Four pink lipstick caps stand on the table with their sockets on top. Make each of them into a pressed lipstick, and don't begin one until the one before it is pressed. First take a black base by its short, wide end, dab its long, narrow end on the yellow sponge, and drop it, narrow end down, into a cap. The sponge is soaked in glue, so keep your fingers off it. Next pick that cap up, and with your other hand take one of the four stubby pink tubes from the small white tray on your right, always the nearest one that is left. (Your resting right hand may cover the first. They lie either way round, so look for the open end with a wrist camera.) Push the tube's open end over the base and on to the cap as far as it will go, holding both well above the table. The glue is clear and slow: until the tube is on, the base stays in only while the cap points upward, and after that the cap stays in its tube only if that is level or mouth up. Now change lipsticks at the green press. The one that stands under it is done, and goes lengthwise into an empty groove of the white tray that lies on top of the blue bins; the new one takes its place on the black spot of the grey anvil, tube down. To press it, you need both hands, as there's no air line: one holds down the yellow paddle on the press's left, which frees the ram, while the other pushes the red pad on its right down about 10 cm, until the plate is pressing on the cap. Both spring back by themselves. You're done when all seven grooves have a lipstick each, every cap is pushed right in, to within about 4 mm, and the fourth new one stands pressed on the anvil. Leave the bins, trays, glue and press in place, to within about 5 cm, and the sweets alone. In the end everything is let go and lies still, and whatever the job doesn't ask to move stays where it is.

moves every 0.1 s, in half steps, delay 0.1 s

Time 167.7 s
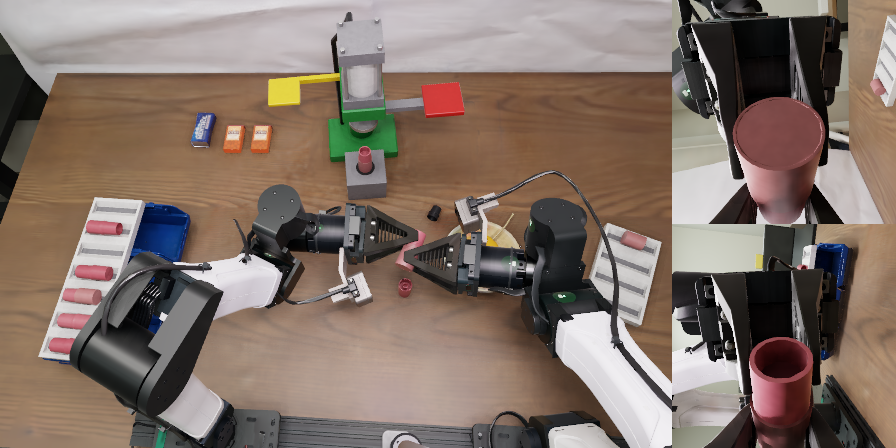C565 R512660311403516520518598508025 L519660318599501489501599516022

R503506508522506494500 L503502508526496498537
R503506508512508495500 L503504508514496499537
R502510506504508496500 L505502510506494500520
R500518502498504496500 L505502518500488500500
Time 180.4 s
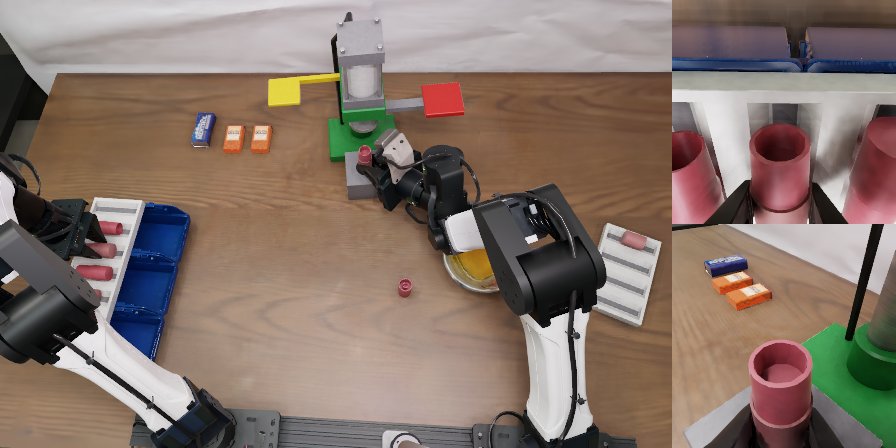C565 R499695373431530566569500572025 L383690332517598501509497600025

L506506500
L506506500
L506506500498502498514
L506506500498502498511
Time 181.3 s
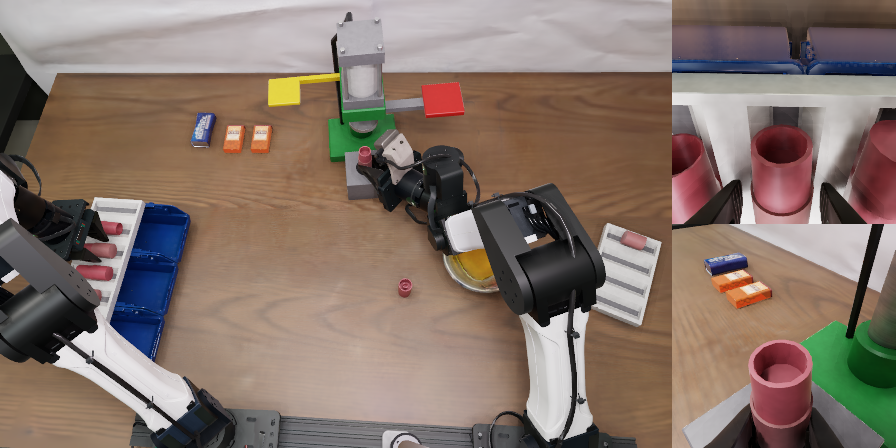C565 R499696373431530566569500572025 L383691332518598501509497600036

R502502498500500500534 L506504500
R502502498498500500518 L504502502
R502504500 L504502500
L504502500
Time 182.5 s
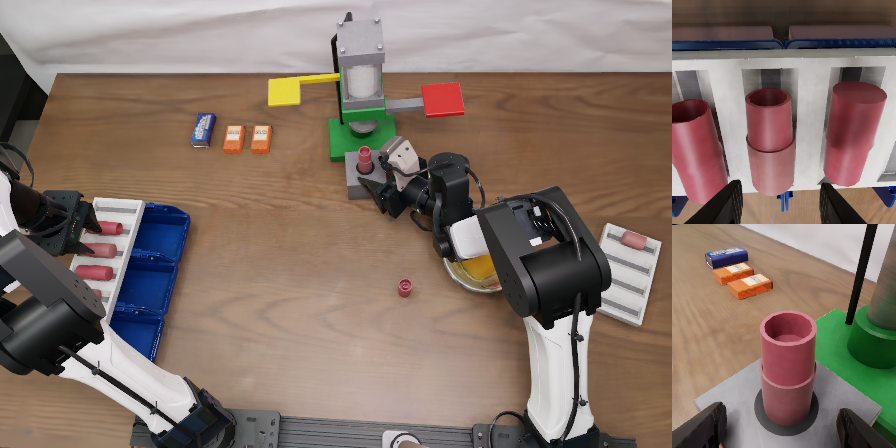C565 R503697369432532566570501571057 L384681334510599509513490599036

R542396444486520497500 L596406546534552529500
R533342463488528497500 L621418554532566527464
R536322477488536497500 L627420558532570529464
R539328487483538493460 L627420558533572531488
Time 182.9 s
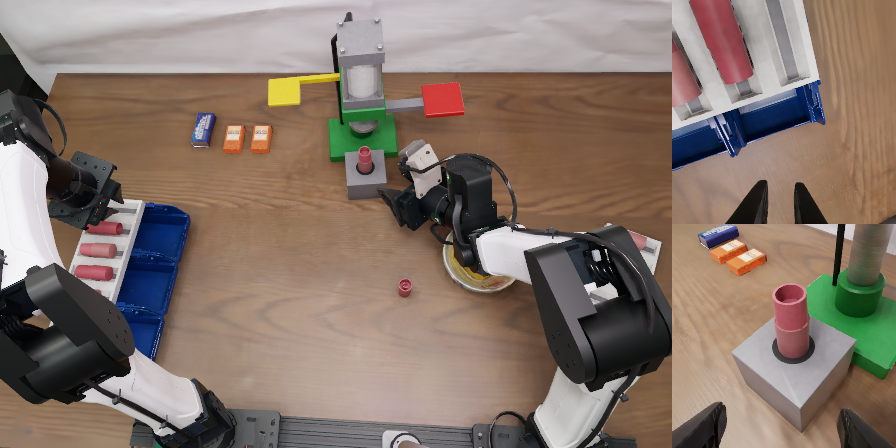C565 R512688358442548566578509562057 L402668345503597525543476587006

R540322503485538493460 L625420556533572533500
R546316522491536491464 L621418556533572533500
R550318528493536491481 L617412559535572533500
R554338542497532488500 L616400567541572535500
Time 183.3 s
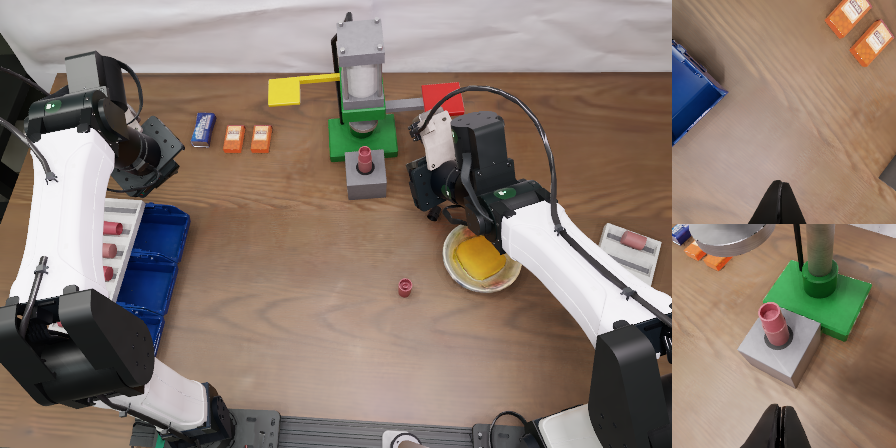C565 R518668355459567562588513545002 L427661355504593537578473557000

R554356552499530486500 L616398573543572535500
R556396570499530482500 L618414573541574535500
R559436582494530478500 L619432577537574535500
R550464574495524482500 L614450571533570535500
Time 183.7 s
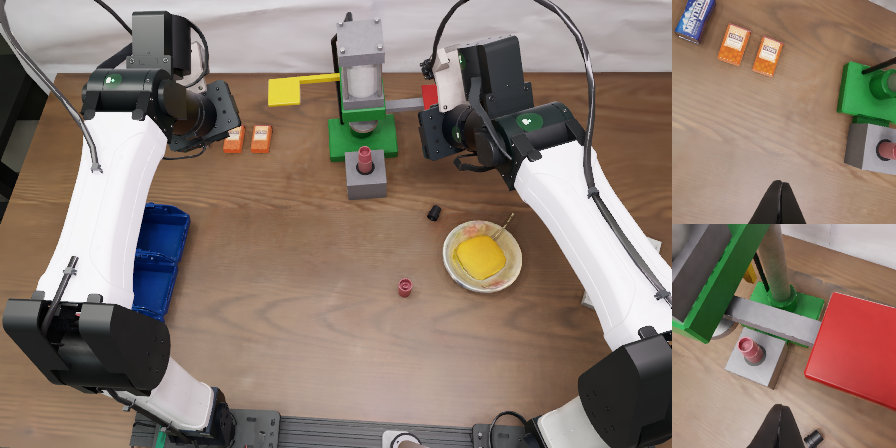C565 R524648362473575561594507533000 L451649367511584553597478515000

R543470565501520486500 L608456570533568533500
R531472540505514492500 L576460552528552526500
R522472522508510495500 L549460538526538520500
R517474509506506498500 L518462521519520513500
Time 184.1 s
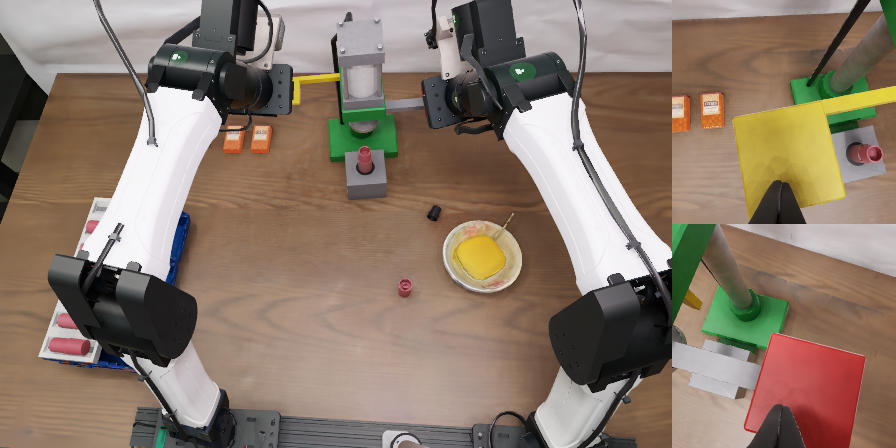C565 R529648371484579559597501525000 L470648376519580557597492479000

R515474507506504500500 L503462514515510507500
R513478507506504502500 L495462510512504503500
R511480507504504502500 L493464509512500501500
R508482505 L493468507510500501500
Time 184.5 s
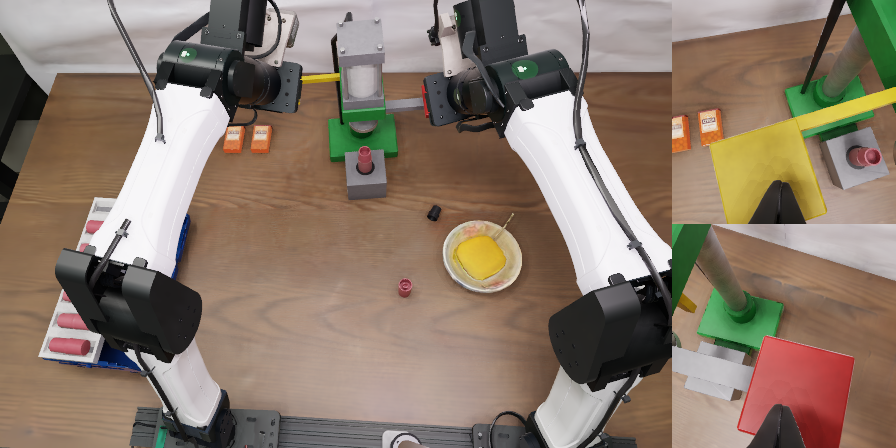C565 R530647371485579560597500523000 L472647377521579558596496472000

R504486504 L493468507510498501500
R502496500 L493470507510498501500
L492478503506498500500
L494486500
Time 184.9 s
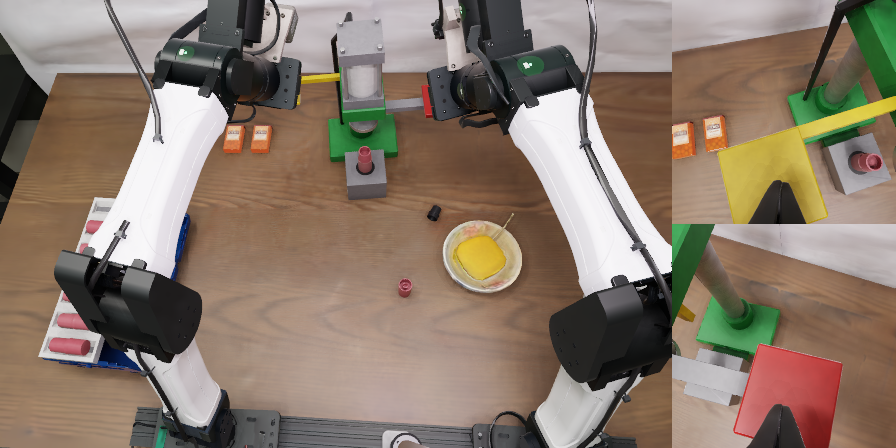C565 R530645372486578561597500522000 L472645378520577560596497471000

L496486498
L496492498
L496494498
L496494496
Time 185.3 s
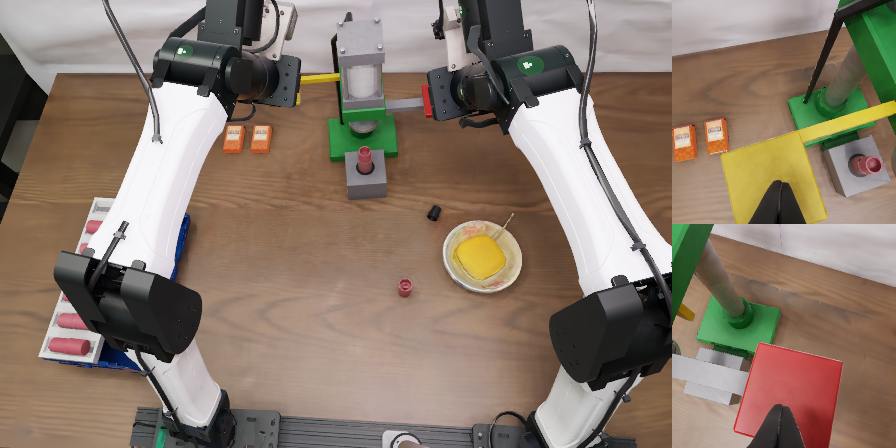C565 R530645372486578561598500522000 L472644379520576561596497471000

L498494496
L500494496
L500494496
L500494498
L500494498
L500494498
L500496498
L500496498
L500496498
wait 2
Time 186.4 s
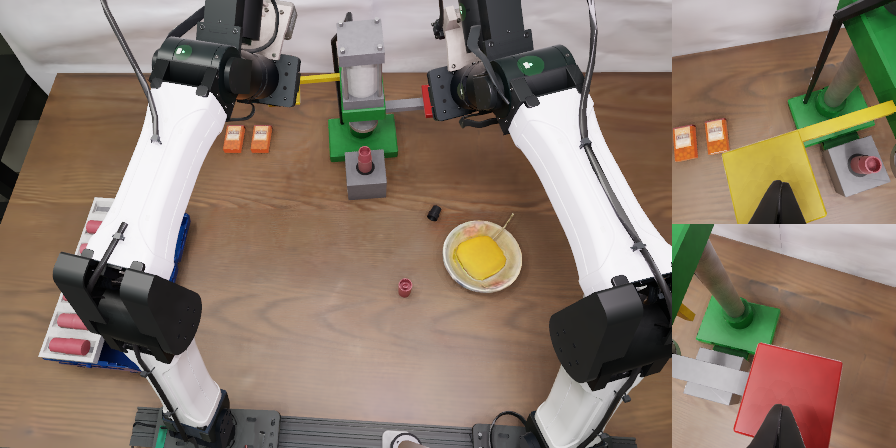C565 R530645372486578561598500522000 L472643378520576561596497471000

hold
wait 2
L502518500
L506532500
L508564499
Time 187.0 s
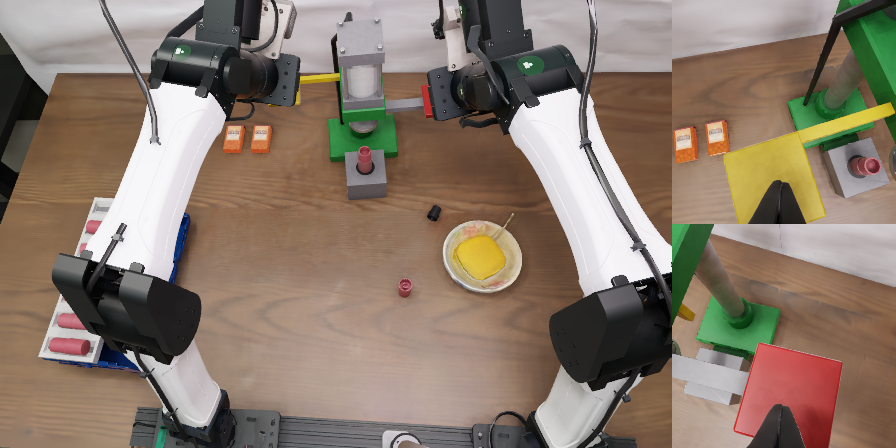C565 R530645372486578561598500522000 L472642379521575563596497471000

L508598497494500502500
L508606495490500503500
L509598491488500505500
R500514502498500498500 L509574489492500503500
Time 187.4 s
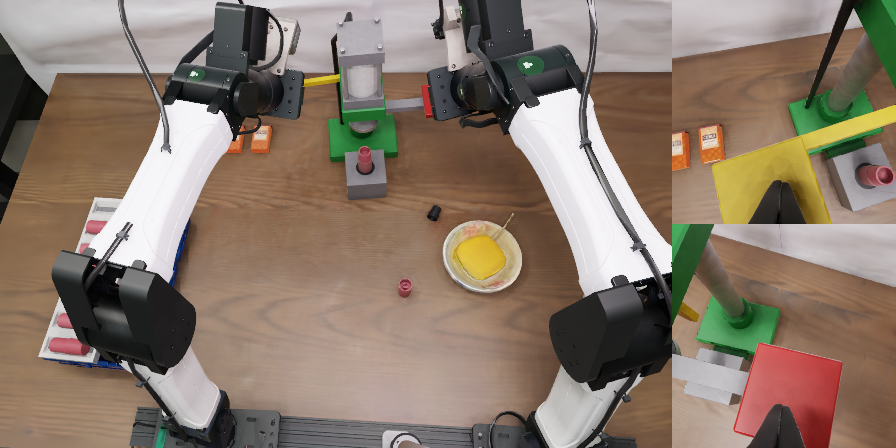C565 R530645372486578561598500522000 L473652380521574564596498471000

R500530502494500498500 L511560489492500503500
R500564502486500495500 L509550487492500503500
R500596502479500494500 L509546489494500502500
R500622500473500492500 L507542489494500502500
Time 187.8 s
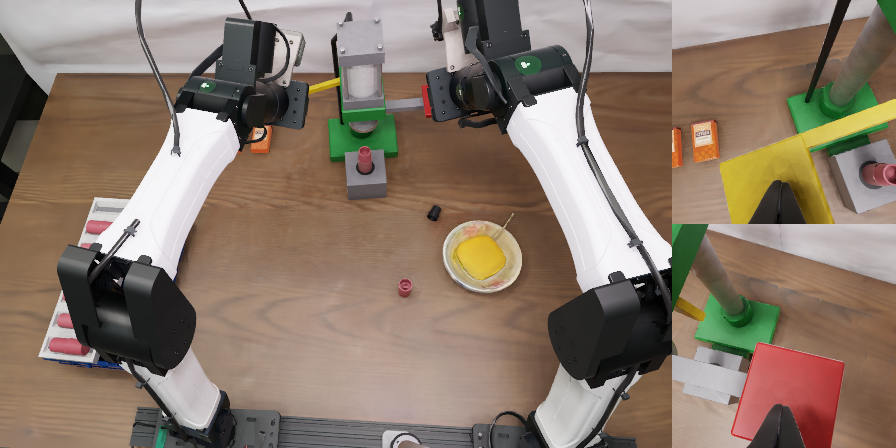C565 R530647372486579559598500522000 L473657380521574564596498471000

R500630498471500492500 L507538489492500503500
R500628496469498492500 L505534490492498503500
R499638492465498491500 L505534490492498503500
R501632490465498491500 L505534490492500503500
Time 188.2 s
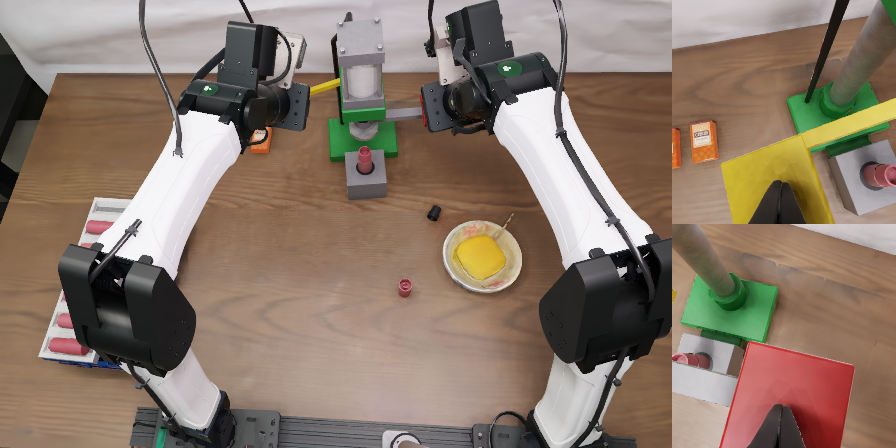C565 R530658374488584553598500522000 L473657380521574564596498471000

R501616486465500491500 L505534490492500501500
R501594484471500492500 L505530492494500500500
R501578488477500494500 L504520496
R501568486484498495500 L502512498
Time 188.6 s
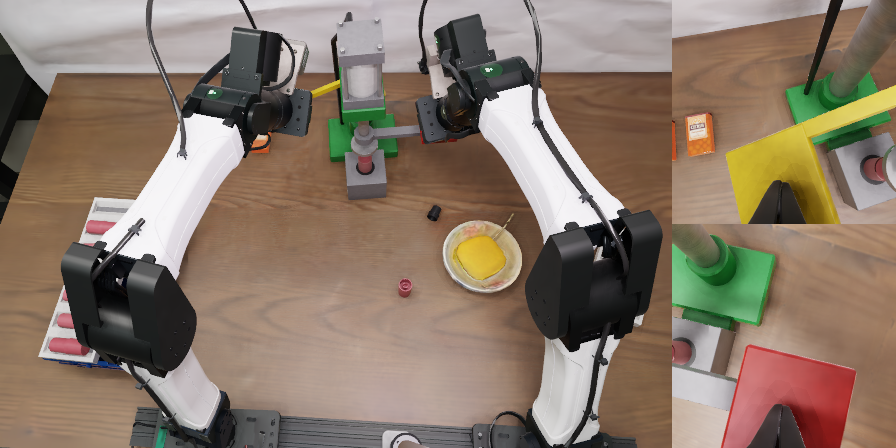C565 R530669374490589544598500522000 L474660379520575562596498472000

R501566486486498495500 L502510498
R501564484484498495500 L502510498
R503566484484500495500 L502510498
R503566484484500495500 L502510498
R503566484484500495500 L502510498
R501566484484498495500 L502508498
R501566484484498495500 L502510498
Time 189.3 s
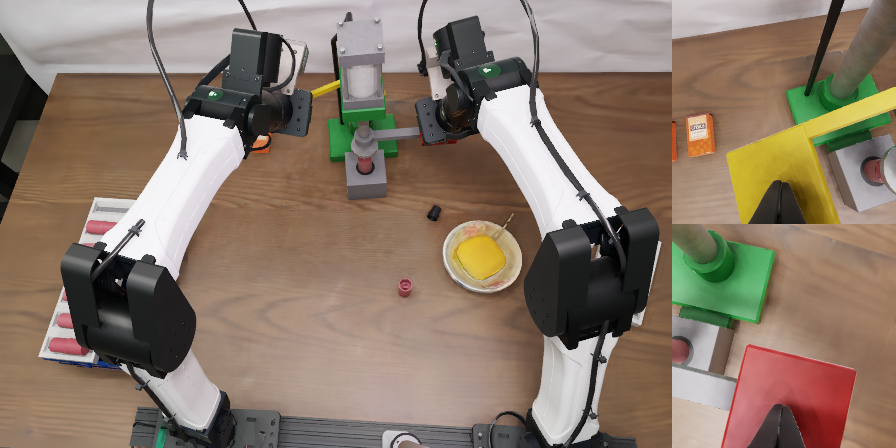C565 R530671374490590543598500522000 L474660379520575563596498472000

R501558484486498495500 L500508498
R503538484490500497500 L500508498
R501530486490500497500 L500508500
R501528484490500497500 L502508500
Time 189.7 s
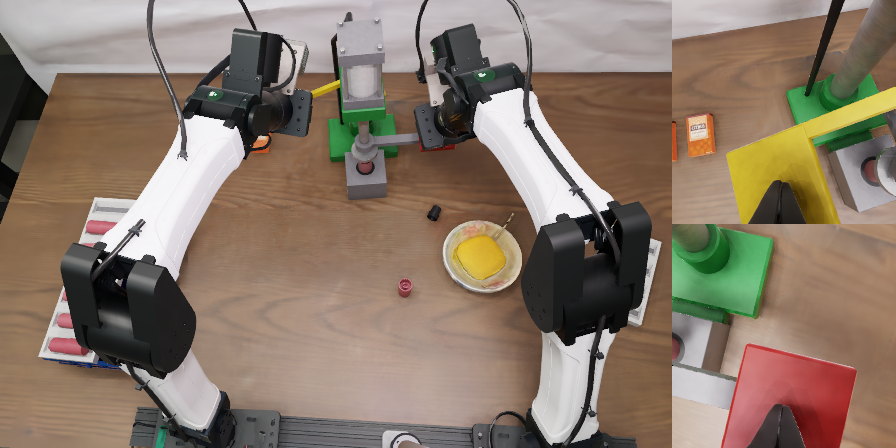C565 R530675374491591541598500522000 L474660379520575563596498472000

R501526486492500497500 L500508500
R501526488492498497500 L500508500
R501526488492498497500 L500508500
R501526486492500497500 L502508500
R501526488492500497500 L500508500
R501526486492500497500 L500506500
R501526486492500497500 L500506500
R501526486492498497500 L500506500
R501526486492498497500 L500506500
R501536486492500497500 L502506500
R501546486492500497500 L502506500
R501558484490500497500 L500506500
R501564484490500497500 L500506500
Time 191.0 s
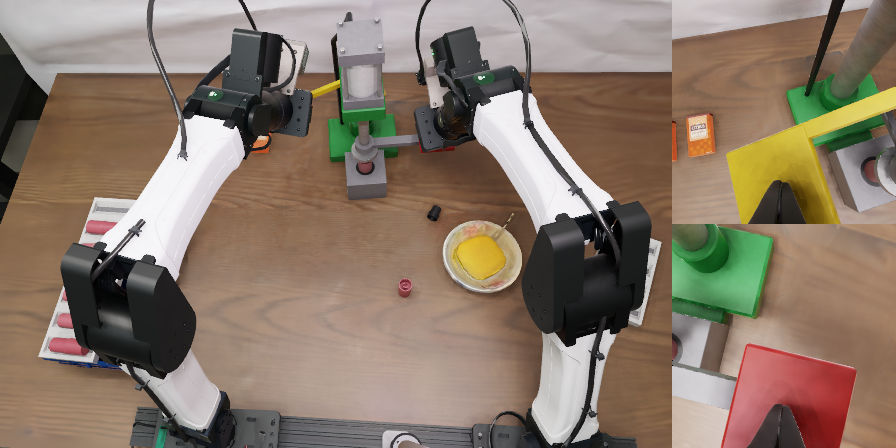C565 R530676374491590542598500522000 L474660379520575563596498472000

R501568484488498497500 L500506500
R501568484486498497500 L500506500
R501566484486498495500 L500506500
R501566484486500495500 L500504500
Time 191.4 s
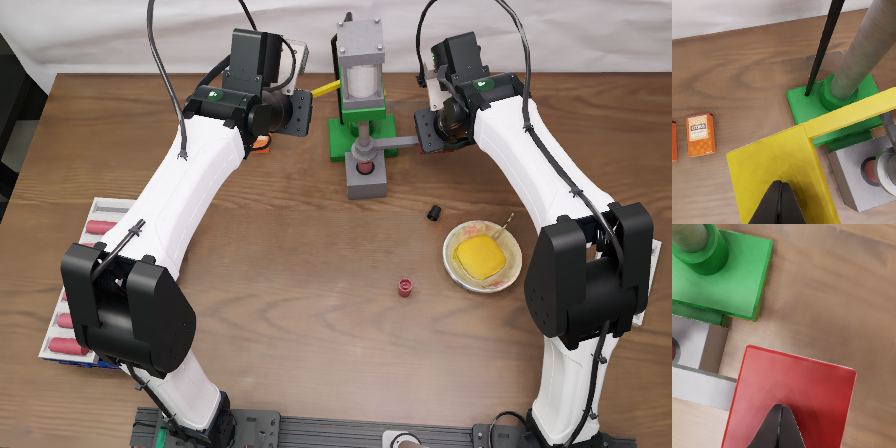C565 R530677374490590543598500522000 L474660379520575563596498472000

R503552482488500497500 L500506500
R503540482488500497500 L500504500
R503498482496500498500 L500504500
R503458482504500500500 L500504500
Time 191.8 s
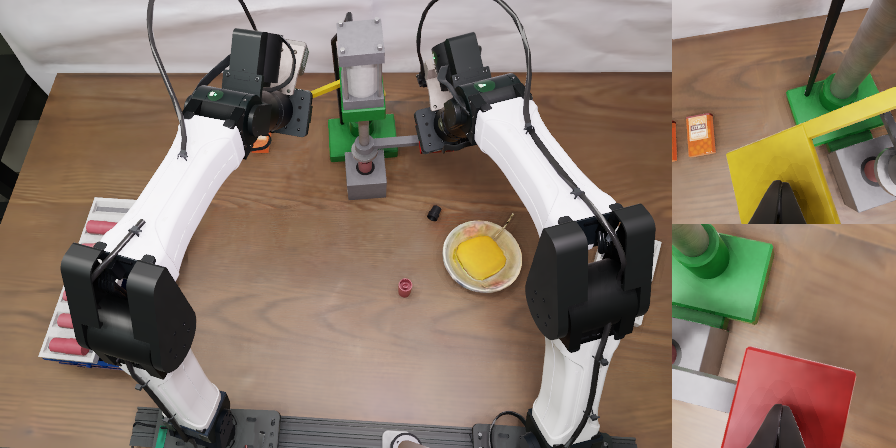C565 R530676374490589545598500522000 L474660379520575563596498472000

R503410484514500503500 L500504500
R503372484522500504500
R499336482531502506500 L500502500
R495306482541504509500 L500500500
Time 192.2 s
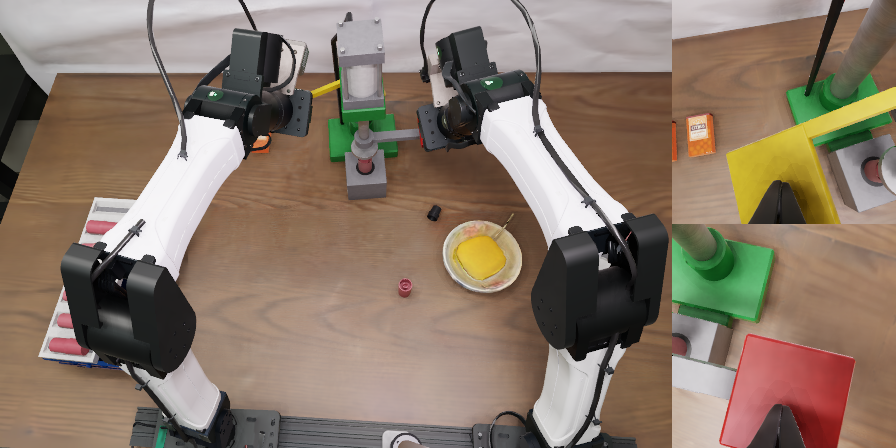C565 R530669373490588547598500522000 L474660379520575563596498472000

R497336460541516507540 L494470500
R501382438536528503540 L488442501
R502462420526542500528 L486406497504502498500
R506514421524552500506 L486370499512506495500
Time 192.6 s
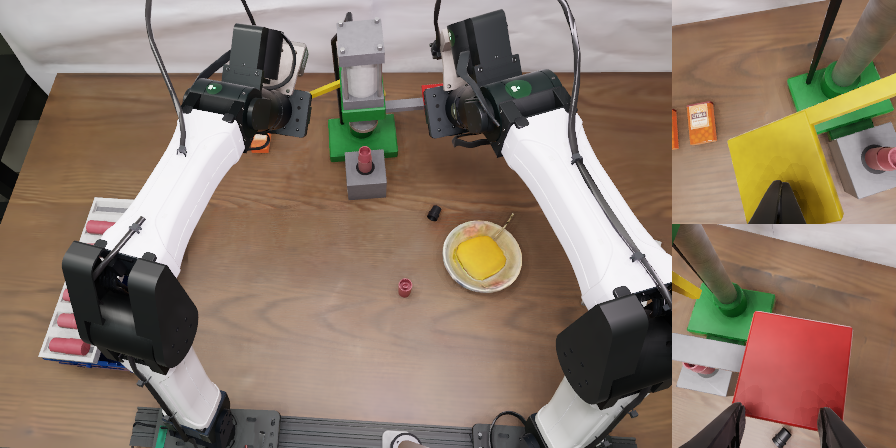C565 R530652366492579561599499514040 L473661376518580557596498472000

R507544437528560500500 L495360482525518490540
R512552451534566501500 L503360464535530485540
R515568467536570501500 L506394429537544481540
R520582476536572501500 L510416405540554479519
